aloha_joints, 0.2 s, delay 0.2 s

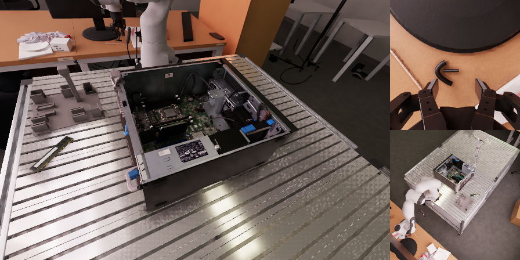R joints -112 47 -12 -108 19 153 -94, -350 -501 38, 0 1 -100, -100 -3 0, 56. Camera 709 443 585, -64 -16 -75, -37 92 12
[-1.958, 0.824, -0.205, -1.885, 0.324, 2.676, -1.635, 0.66]

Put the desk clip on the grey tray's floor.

[-1.958, 0.817, -0.202, -1.886, 0.323, 2.671, -1.637, 0.66]
